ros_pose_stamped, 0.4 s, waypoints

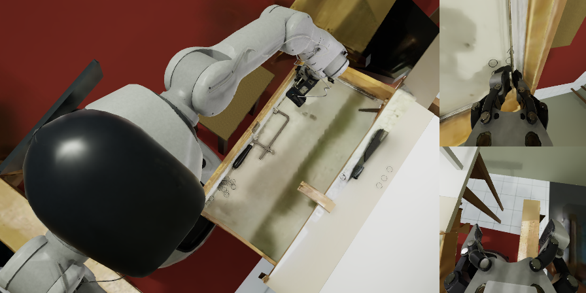R 461 -247 302, 82 12 -57, 16 -99 2, 120. L 115 647 16, -23 -3 -97, -97 2 23, 3. Camera 220 23 1371, -13 17 -98, 79 61 0
right_pose: {position: {x: 0.4611, y: -0.2473, z: 0.3017}, orientation: {x: -0.881, y: -0.077, z: -0.466, w: 0.027}}
right_gripper: {position: 0.1202}
left_pose: {position: {x: 0.1150, y: 0.6466, z: 0.0163}, orientation: {x: 0.697, y: -0.708, z: -0.070, w: 0.090}}
left_gripper: {position: 0.0026}

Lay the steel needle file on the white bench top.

left_pose: {position: {x: 0.1225, y: 0.6442, z: 0.0307}, orientation: {x: 0.697, y: -0.708, z: -0.068, w: 0.090}}
left_gripper: {position: 0.0000}
